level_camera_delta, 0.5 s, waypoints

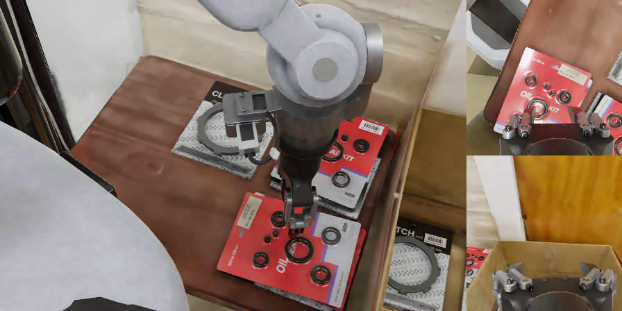R 422 408 222, 21 57 79, 97 0 -26, 90. L 79 661 395, -1 100 0, -8 0 100, 52. Camera 731, 0 80 60, 100 0 0

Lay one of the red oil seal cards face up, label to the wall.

L510500484500496499501
